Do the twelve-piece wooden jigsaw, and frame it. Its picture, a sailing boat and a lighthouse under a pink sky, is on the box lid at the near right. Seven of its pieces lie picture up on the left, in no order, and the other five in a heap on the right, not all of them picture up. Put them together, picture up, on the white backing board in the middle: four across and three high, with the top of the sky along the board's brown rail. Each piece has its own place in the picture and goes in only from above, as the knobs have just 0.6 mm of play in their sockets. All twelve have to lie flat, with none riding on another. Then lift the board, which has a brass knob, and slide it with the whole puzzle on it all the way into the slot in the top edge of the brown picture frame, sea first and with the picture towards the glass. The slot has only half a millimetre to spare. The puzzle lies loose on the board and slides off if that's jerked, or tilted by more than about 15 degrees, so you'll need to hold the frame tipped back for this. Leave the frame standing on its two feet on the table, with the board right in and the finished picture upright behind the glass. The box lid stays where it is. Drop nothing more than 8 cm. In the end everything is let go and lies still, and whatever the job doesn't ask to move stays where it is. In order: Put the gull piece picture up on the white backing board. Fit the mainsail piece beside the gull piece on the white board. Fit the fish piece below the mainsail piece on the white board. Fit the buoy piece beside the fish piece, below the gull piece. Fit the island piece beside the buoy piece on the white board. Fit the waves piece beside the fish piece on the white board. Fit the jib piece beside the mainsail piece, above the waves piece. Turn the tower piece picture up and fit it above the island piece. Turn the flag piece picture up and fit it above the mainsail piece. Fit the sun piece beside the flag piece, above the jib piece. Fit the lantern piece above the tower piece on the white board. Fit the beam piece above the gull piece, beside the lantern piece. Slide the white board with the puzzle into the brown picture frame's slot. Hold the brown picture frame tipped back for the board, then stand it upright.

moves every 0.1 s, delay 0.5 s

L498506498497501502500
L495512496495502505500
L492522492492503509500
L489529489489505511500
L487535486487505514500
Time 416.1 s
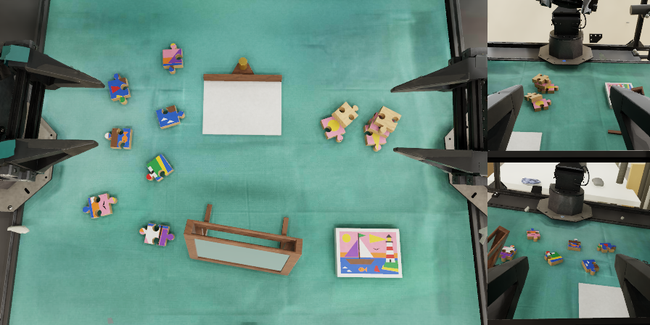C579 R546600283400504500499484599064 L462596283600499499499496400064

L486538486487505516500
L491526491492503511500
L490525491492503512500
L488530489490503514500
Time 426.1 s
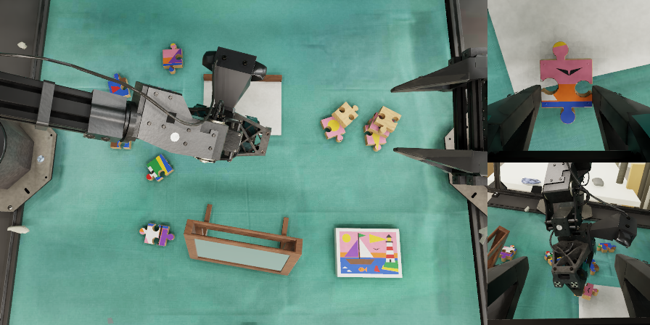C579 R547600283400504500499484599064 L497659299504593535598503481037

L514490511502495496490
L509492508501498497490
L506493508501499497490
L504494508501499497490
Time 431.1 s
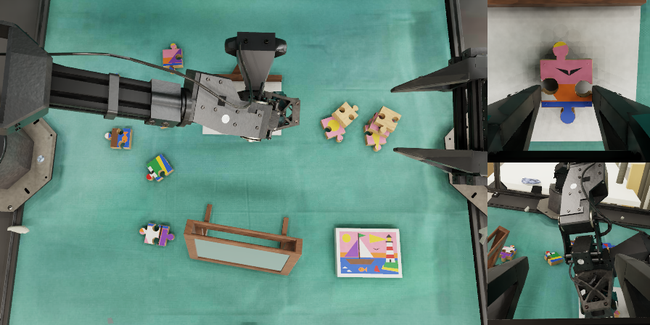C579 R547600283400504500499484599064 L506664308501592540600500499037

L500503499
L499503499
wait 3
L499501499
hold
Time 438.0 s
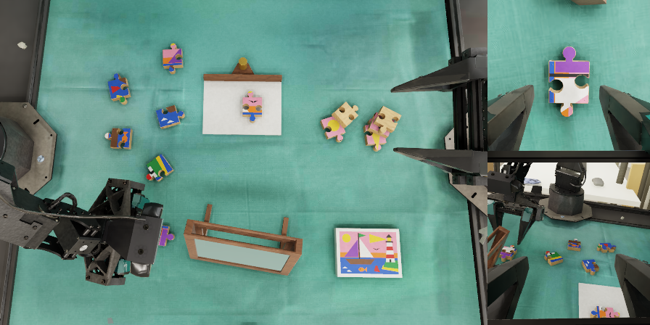C579 R547600283400504500499484599064 L463657250540591494485500401048

L499502499
hold
hold
hold
L504505499
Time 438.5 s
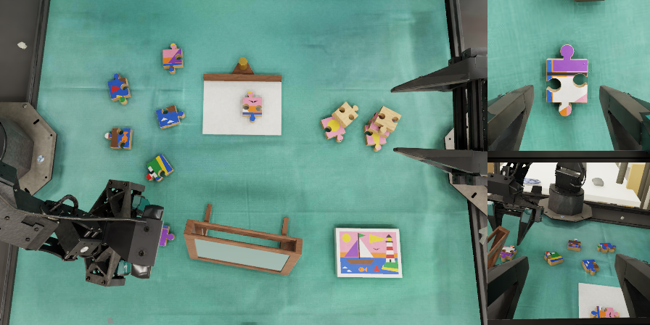C579 R547600283400504500499484599064 L463658249539592494485500401048

L507509499
L509510499
L510507499
L510503500500500498500
L509502501
L507503500
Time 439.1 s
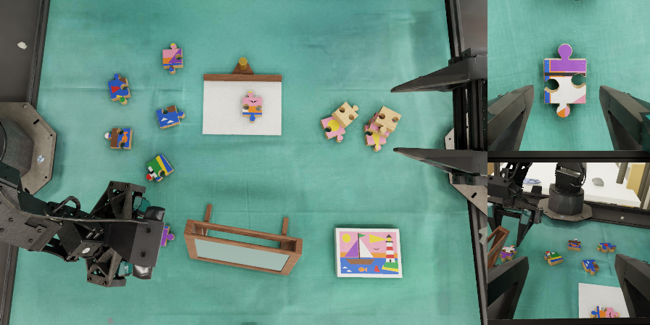C579 R547600283400504500499484599064 L463660249538592494485500401048

L506504501
L505506501
L504503502
L503501502
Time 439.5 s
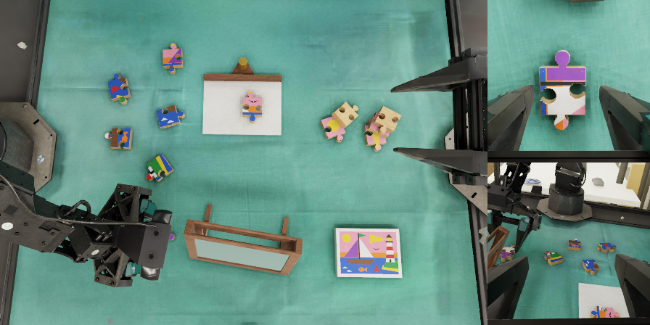C579 R547600283400504500499484599064 L464663249538592494484500401048

L503499503
L502499502
L502499502
L502499502
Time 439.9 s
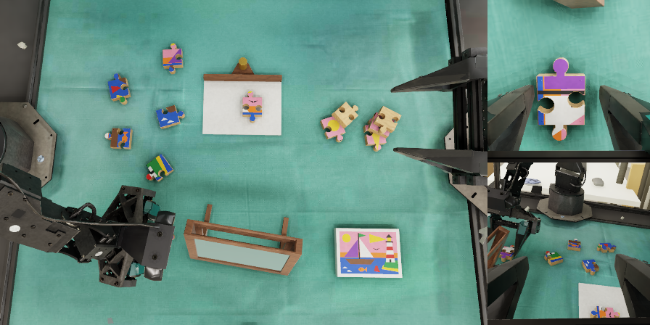C579 R547600283400504500499484599064 L465665248539592494484500401048

L502499502
L502499501
hold
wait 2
L500499500500500500477
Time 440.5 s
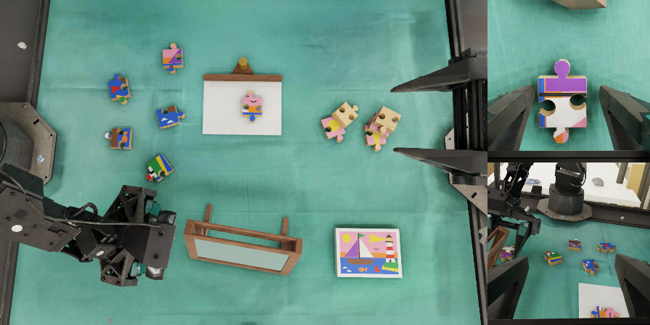C579 R547600283400504500499484599064 L465665249539592494484500401048

L500499499500500500477
L501499500500500500487
L501499500500500500491
L501499500500500500491
L500500500500500500491
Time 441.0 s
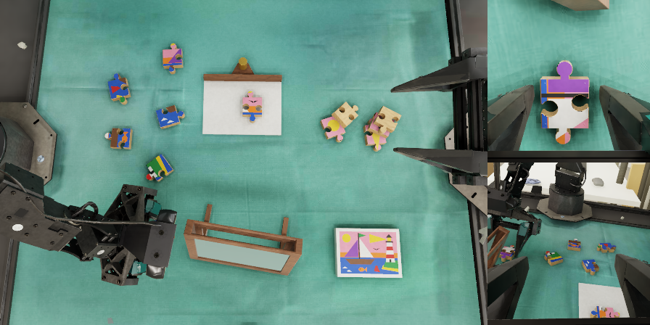C579 R547600283400504500499484599064 L466665249539592494484500401038

L501497500
L502495499499500499490
L502489499
L502483499
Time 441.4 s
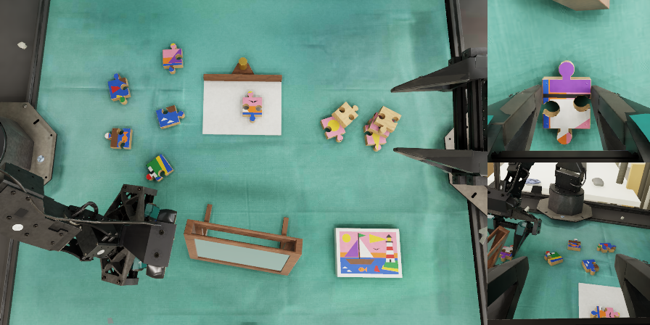C579 R547600283400504500499484599064 L465665249539592494484500401035

L503478502498497499490
L504475505497494501490
L505479510495488503490
L505483512493483505490
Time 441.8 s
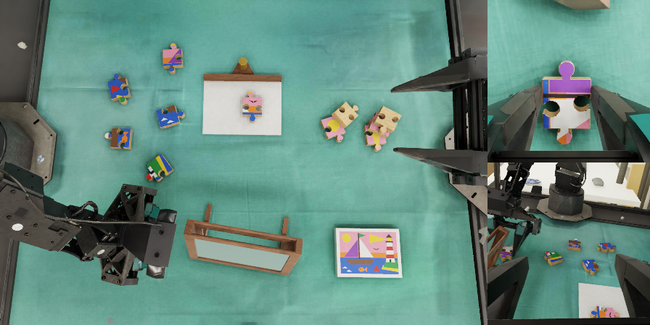C579 R547600283400504500499484599064 L466664249539592494484500401035

L505486514492481506490
L507487515492480506490
L507487515493480506490
L507487515493480506490
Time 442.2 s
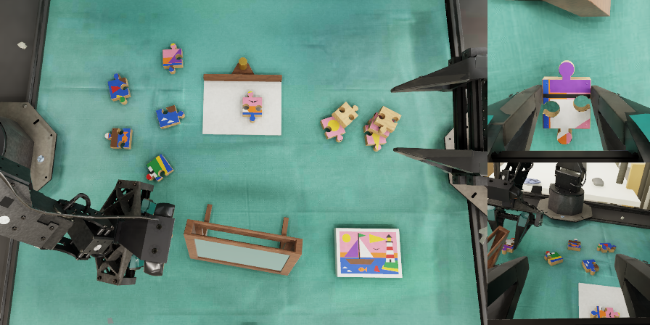C579 R547600283400504500499484599064 L466657251538592494491497400035

L507487515493479506490
L507487516494479506490
L507487516494479506490
L507487516495479506490
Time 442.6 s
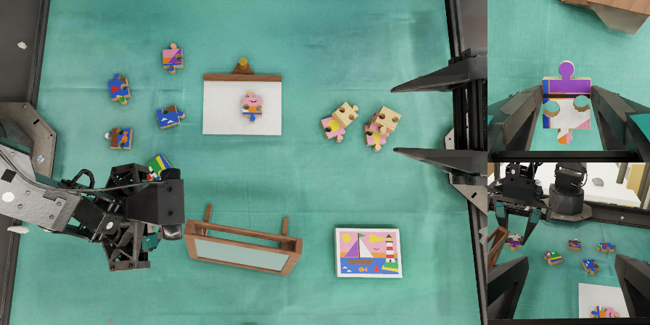C579 R547600283400504500499484599064 L468653256532595495516489402035

L507487516495479506490
L507489516495479506490
L507490516496479506490
L507490516496479506490
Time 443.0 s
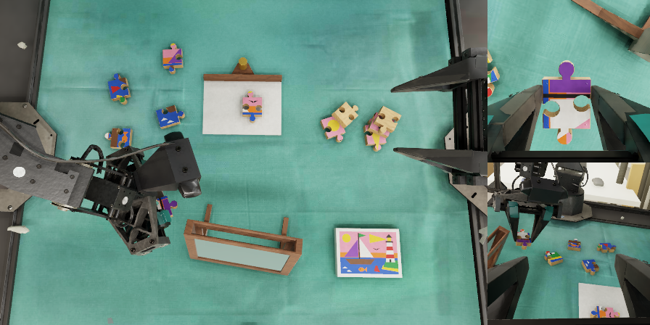C579 R547600283400504500499484599064 L470650262525597495542485410035

L506491515497479507490
L507491516497479507490
L507492516498479507490
L507493516498479507490
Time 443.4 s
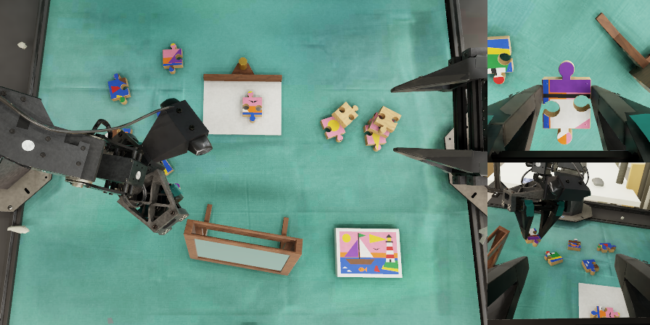C579 R547600283400504500499484599064 L472645268519598495565484426035

L505495510499486504490
L505496509499488503490
L505497508499488503490
L505497509499487504490
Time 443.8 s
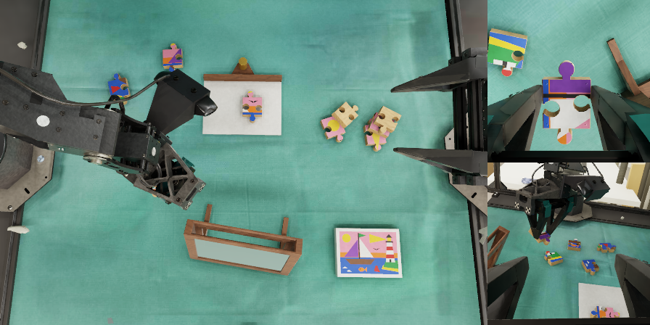C579 R547600283400504500499484599064 L474642274512599496584488447035

L504498506499492503490
L504499505500493503490
L504499506500491503490
L504499507500489503490
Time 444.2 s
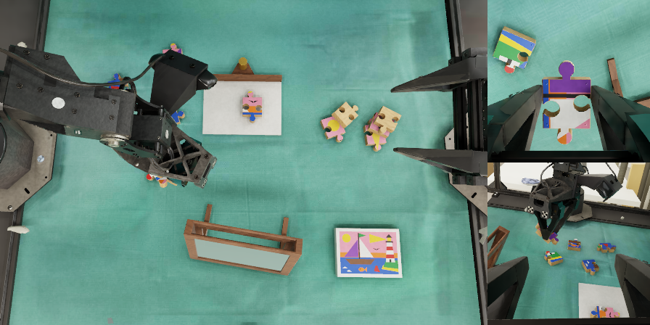C579 R547600283400504500499484599064 L475640277508600496592491463035

L505499508500489502490
L503500506500493502490
L502499503500497501490
hold
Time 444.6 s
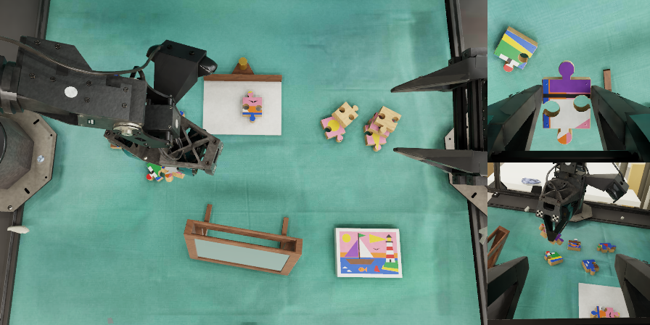C579 R547600283400504500499484599064 L476640279505600496596495473035

hold
hold
L504500506500491503490
L506500511500484505490
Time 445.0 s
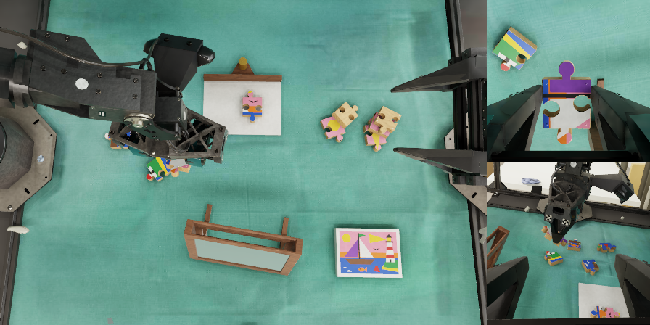C579 R547600283400504500499484599064 L477640281503600496598497482035

L506501513501480506490
L506501513501479506490
L507502512502479506490
L507502512502480506490
L507503512502480506490
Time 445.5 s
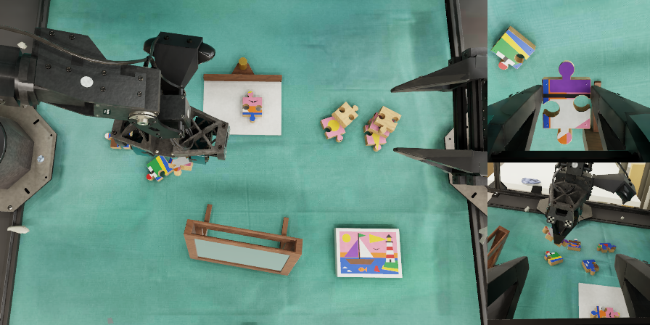C579 R547600283400504500499484599064 L479640283500600496600499492035

L507503512502479506490
L507503512503479506490
L507503512503480506490
L507505512504480506490
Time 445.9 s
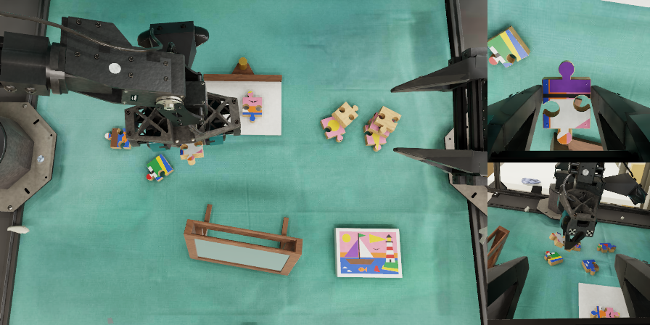C579 R547600283400504500499484599064 L481640287494600497598507519035

L507505512504479506490
L508506511504480506490
L507506511504480506490
L507506511505480506490
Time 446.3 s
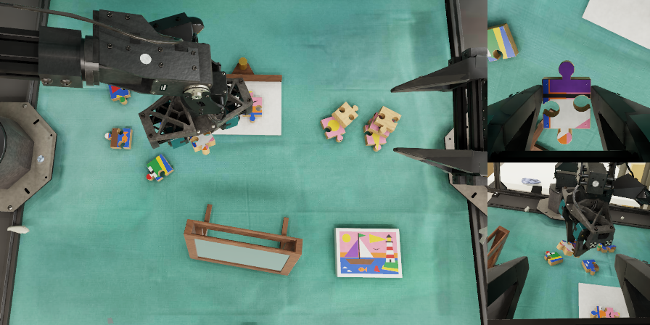C579 R547600283400504500499484599064 L484642291487599498589513545035

L507507510505480506490
L508506511506480505490
L508506511506480505490
L507506511506480506490
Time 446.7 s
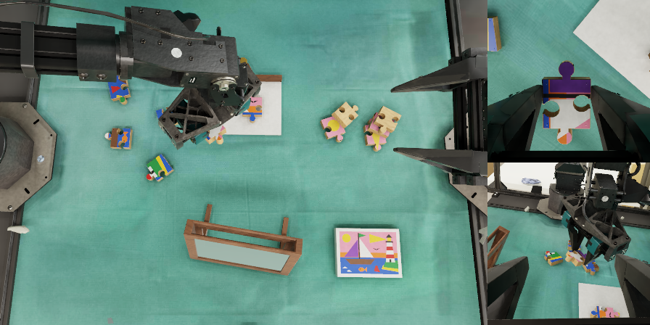C579 R547600283400504500499484599064 L487645295480598498572516567035

L507506511507480506490
L507506511507480506490
L508505510507480505490
L507505511508480505490
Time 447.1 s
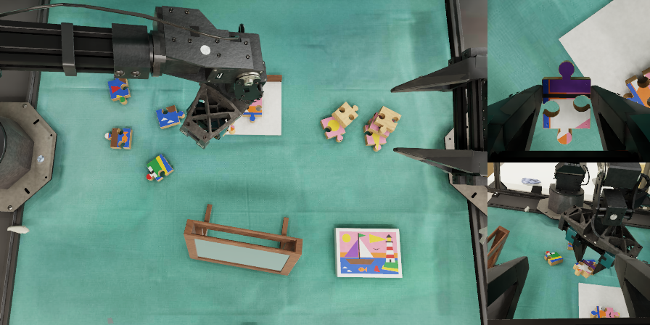C579 R547600283400504500499484599064 L491648298474597499551514585035

L506505511508480505490
L504506511506484505490
L502505510505488504490
L500503508504492502490
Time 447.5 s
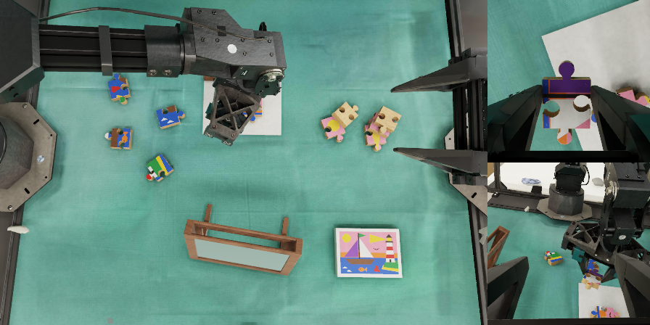C579 R547600283400504500499484599064 L494651302468595500526509596035

L498502506502496501490
L498502504
L497502504
L496504504
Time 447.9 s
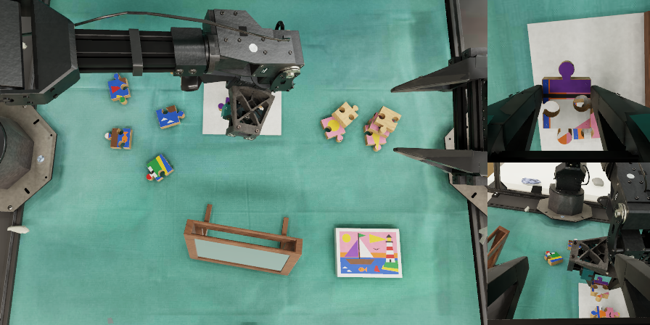C579 R547600283400504500499484599064 L496655306462592500505502600035

L494505504
L494503503
L495500500
L496499500
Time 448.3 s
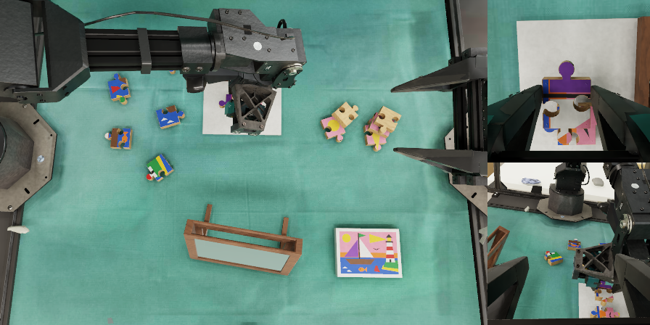C579 R547600283400504500499484599064 L496656308462592501501500600035

L496499499
L496499500
L496498499
L497498499
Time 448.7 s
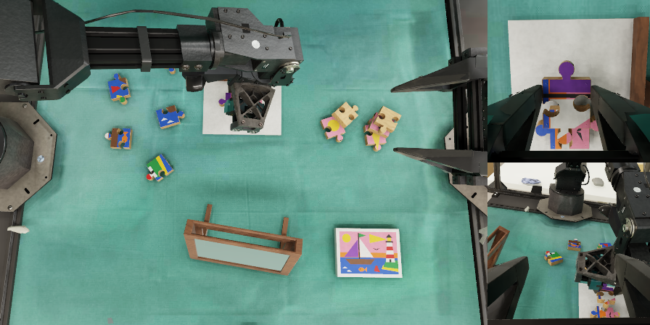C579 R547600283400504500499484599064 L496658309462593501501500600035

L498498500
L499497500
L500497500
L501497500
L500498500
L500497500
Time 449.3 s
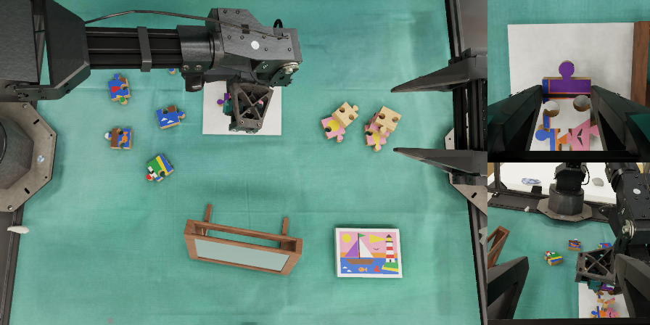C579 R547600283400504500499484599064 L495659309461592500501500600035

L501497500
hold
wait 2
L501502500
L500506500
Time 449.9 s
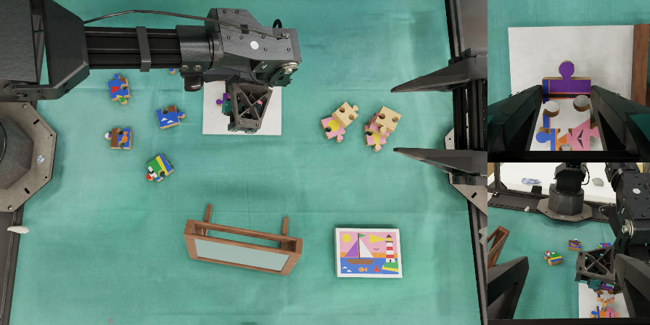C579 R547600283400504500499484599064 L494658309461592500501500600035

L500508501500499500490
L499507500
L499507500
L498507501
L498508501
L498508502
L498508501
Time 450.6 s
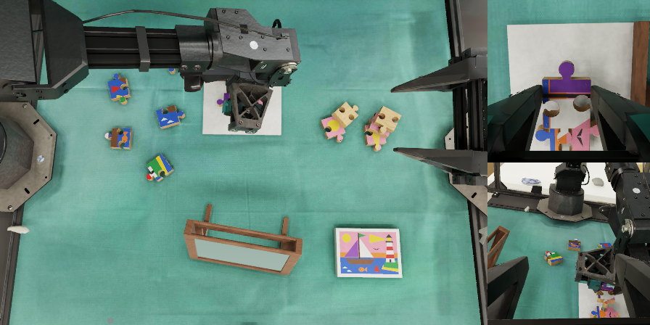C579 R547600283400504500499484599064 L495659309462592501501500600035

L498508501
L498508501
L498508500
L498508501
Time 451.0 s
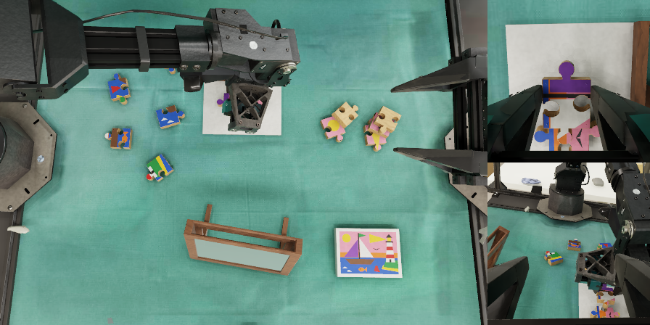C579 R547600283400504500499484599064 L495659309462593501501500600035

L498507500
L498506500
L498504500
L499503500
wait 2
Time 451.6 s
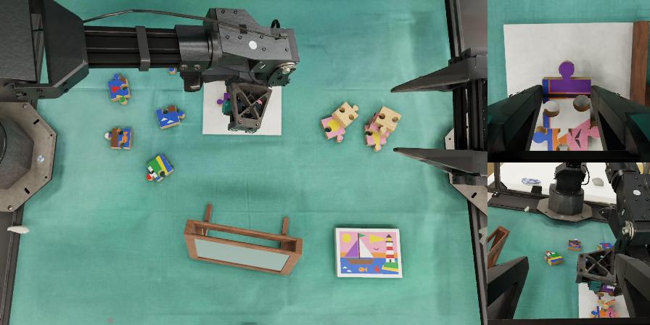C579 R547600283400504500499484599064 L495660309462592500501500600035

hold
hold
hold
hold
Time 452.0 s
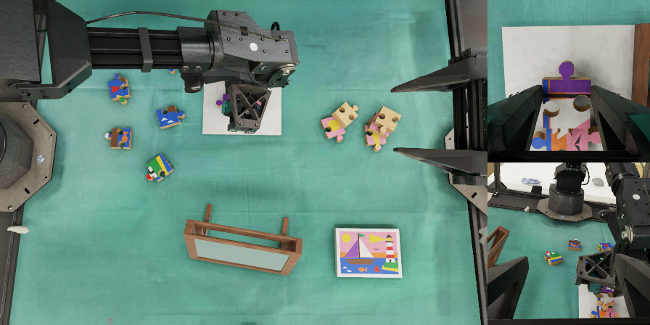C579 R547600283400504500499484599064 L494661309461592500501500600035

L500502500
L499504499
L499505499
L498505499
L498504499
L499502499
L499502499
hold
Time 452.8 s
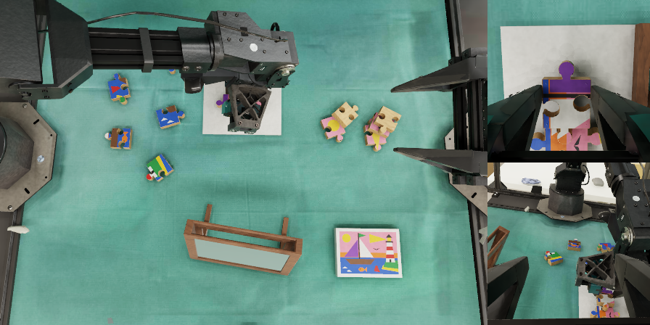C579 R547600283400504500499484599064 L494662309461592500501500600035

hold
hold
L500502500
L500503499
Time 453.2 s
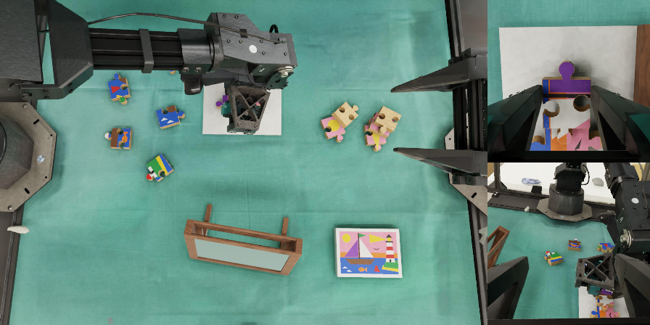C579 R547600283400504500499484599064 L494663309461592500501500600035

L500505500
L500505499
L500504499
L499502500
L500501500500500500514
L500500500500500500506
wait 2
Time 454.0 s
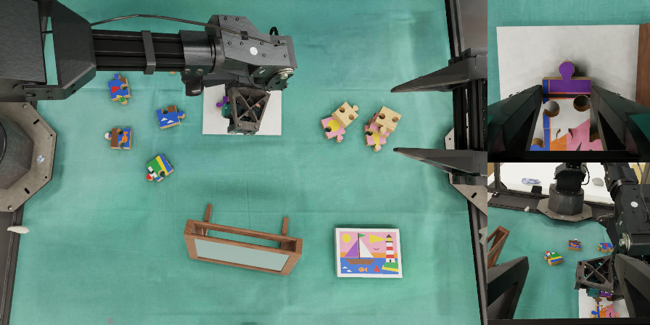C579 R547600283400504500499484599064 L494664309461592500501500600035

hold
hold
hold
L501495500500500499500
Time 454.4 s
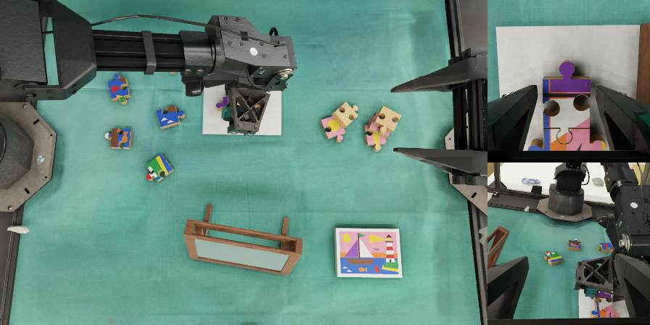C579 R547600283400504500499484599064 L494664309461592500501500600041

L502490501501500497500
L501485500
L501479499
L487480495500500498504
L472483490
L474487491
L472491490500501498506
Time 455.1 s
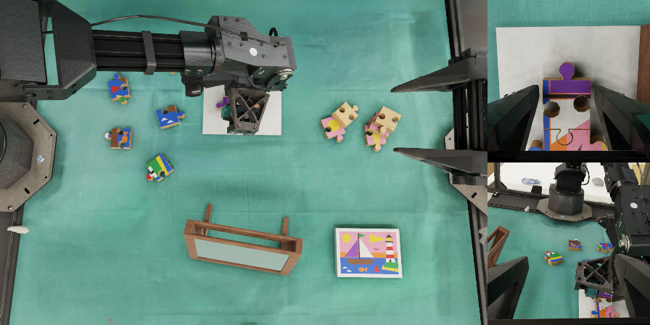C579 R547600283400504500499484599064 L494664309462592500500500600040

L468495488500501499506
L465495486
L464495485
L463496486
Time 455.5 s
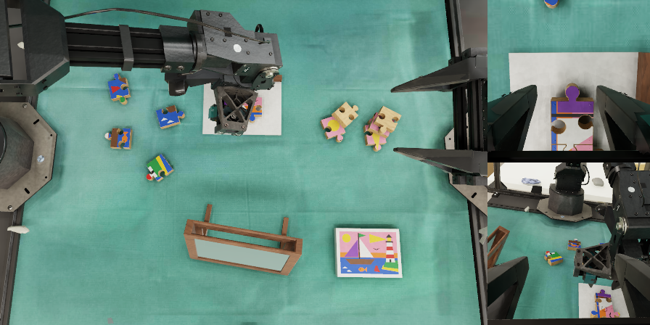C579 R547600283400504500499484599064 L486660308462592500500500600044

L464498486
L463498486
L463499486
L464499487
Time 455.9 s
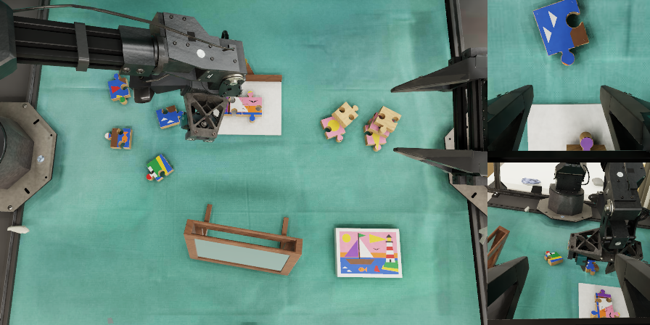C579 R547600283400504500499484599064 L474659304461592501500499600049

L476499490
L480500492
L481501492500500501500
L482501492
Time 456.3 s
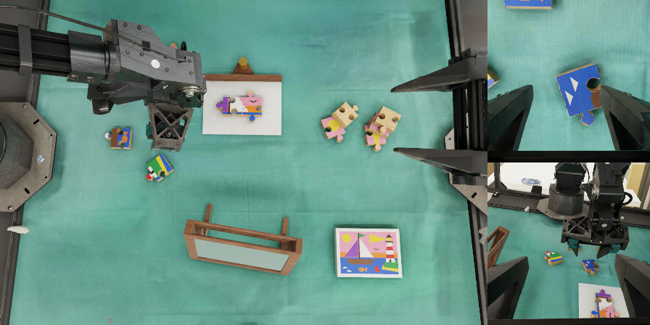C579 R547600283400504500499484599064 L460659300462593501500499600049

L485501493
L488500494
L490500495
L491501495
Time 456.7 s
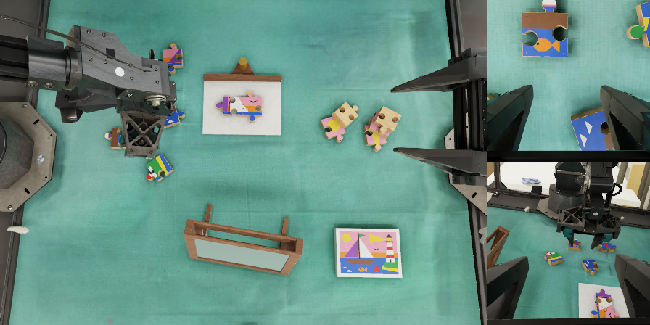C579 R547600283400504500499484599064 L452658297462593501500499600049

L491501495
L491501495
L492502496
L495501496
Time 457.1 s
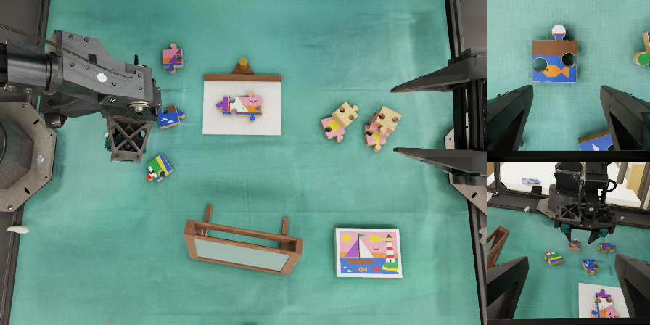C579 R547600283400504500499484599064 L448658296462593501500499600049

L498501497
L499501498
L499502498
L499501498
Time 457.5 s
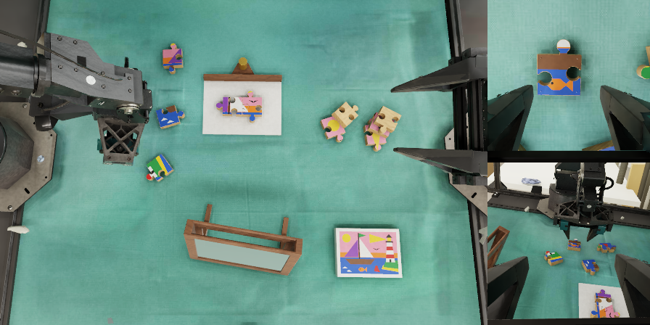C579 R547600283400504500499484599064 L445658295462593501500499600049

L499501498
hold
hold
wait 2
L495506499
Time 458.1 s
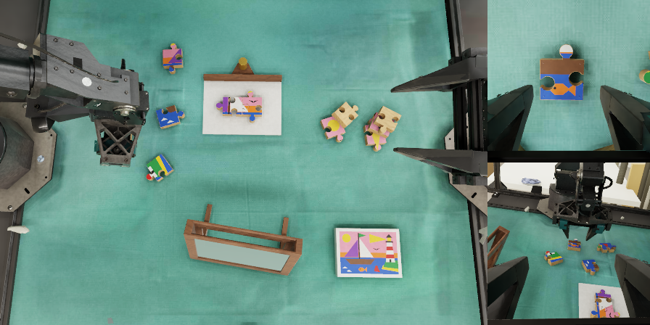C579 R547600283400504500499484599064 L444658295462593501500499600049

L492510498
L491511498500501501500
L493510499
L495507499
L497507500
L499508500
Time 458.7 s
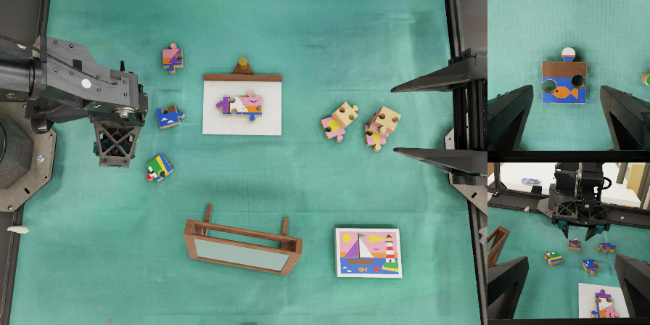C579 R547600283400504500499484599064 L443660294462593501500499600049

L499509501
L499509501
L500506501
L500503501
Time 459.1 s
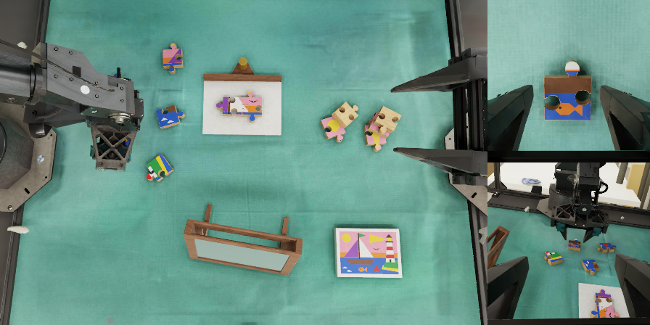C579 R547600283400504500499484599064 L441662293462592501501499600049

hold
hold
hold
hold
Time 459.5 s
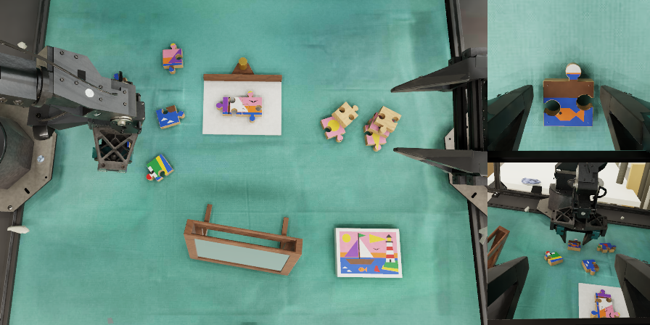C579 R547600283400504500499484599064 L441665293462592501501499600049

L500500500500500500478
L500500500500500500478
L500500500500500500488
L500500500500500500491
L500500500500500500491
L500500500500500500491
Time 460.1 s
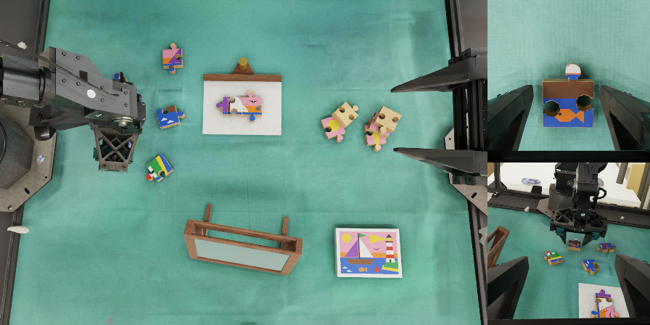C579 R547600283400504500499484599064 L441665293462592501501499600040

L501498500500500499490
L502496500500500498490
L502489501
L502484501
L507480502499504498490
L514478503499507497490
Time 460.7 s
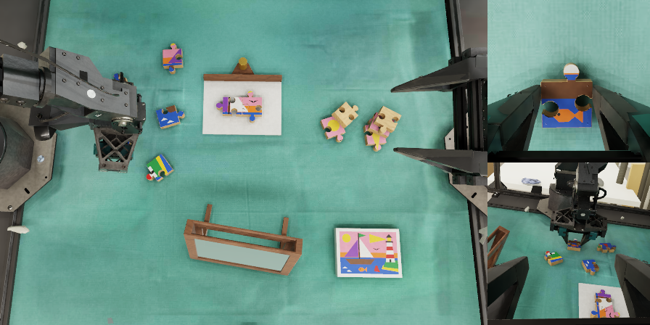C579 R547600283400504500499484599064 L441665293462592501501499600037

L522483505499514495490
L527488506499519494490
L532492507499522494490
L533494507499523494490
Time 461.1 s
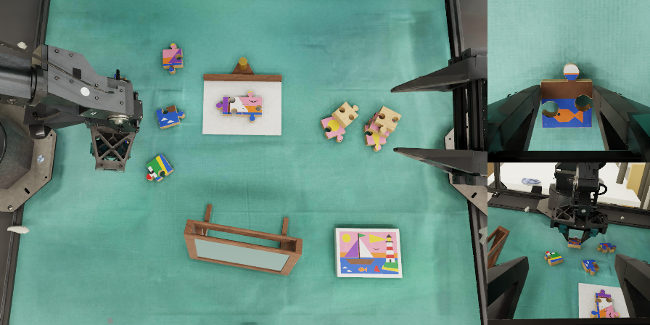C579 R547600283400504500499484599064 L441662294462592501502500600037

L533496508499523495490
L533496508500523496490
L534496508500523496490
L535496507500523496490
